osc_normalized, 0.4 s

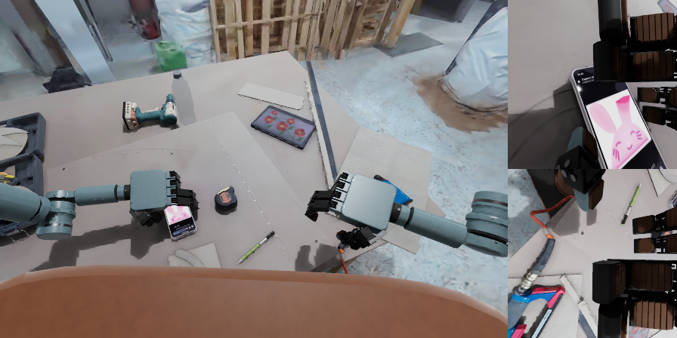R 325 -198 143, 2 -2 -100, -77 -64 0, 58, tips -74 -68 112, -85 -135 118, -64 -150 116, -14 -81 61, 5 -92 52. L 409 232 21, 18 10 -98, 56 -83 2, 70, tips -68 67 111, -90 156 115, -62 158 114, -12 82 61, 8 92 53. Base. Camera 60 -2 687, 61 -1 -79, 3 -100 3

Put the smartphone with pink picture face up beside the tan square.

[0.000, 0.000, 0.000, 0.000, 0.000, 0.000, 0.17, 0.000, 0.000, 0.000, 0.000, 0.000, 0.000, 0.000, 0.000, 0.000, 0.000, 0.000, 0.000, 0.000, 0.000, 0.000, 0.001, -0.002, -0.005, 0.000, 0.011, 0.003, -0.34, -0.039, -0.027, 0.023, -0.037, 0.077, -0.014, -0.060, 0.140, -0.023, 0.000, 0.000, 0.000, 0.000, 0.000, 0.000, 0.000, 0.000, 0.000]
